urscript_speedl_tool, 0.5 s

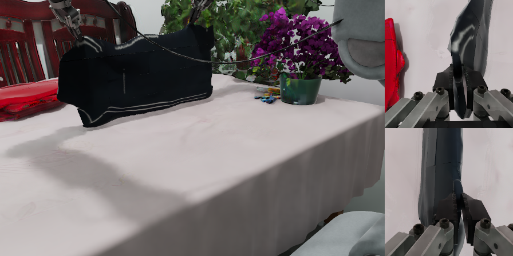R -3 60 1363, -40 91 6, -69 -34 64, 9. L -334 90 1046, 9 79 61, 78 33 -54, 9. Camera 381, 0 33 94, 100 0 0

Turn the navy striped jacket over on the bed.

speedl(in_tool([0.001, 0.016, -0.005, -0.01, 0.00, 0.00]), a=5) # right
rq_move(255) # right
speedl(in_tool([0.006, -0.016, -0.003, 0.02, 0.00, 0.01]), a=5) # left
rq_move(255) # left
